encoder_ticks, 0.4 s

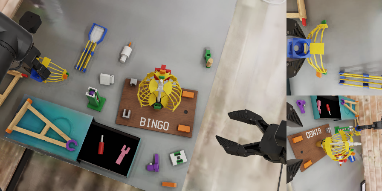R joints -99 -110 113 -145 -64 22 22, 351 -189 180, 44 69 -57, 84 -54 -1, 72. L joints -105 34 -124 -50 70 68 -43, 565 388 84, 1 0 -100, -46 -89 -1, 40. Camera 154 42 1013, 33 0 -94, -1 -100 0
919,798,3332,402,1321,2303,2302,72,849,2435,633,1477,2844,2816,1556,40

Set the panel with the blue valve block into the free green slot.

919,798,3332,402,1321,2303,2302,72,838,2454,636,1455,2843,2817,1538,0
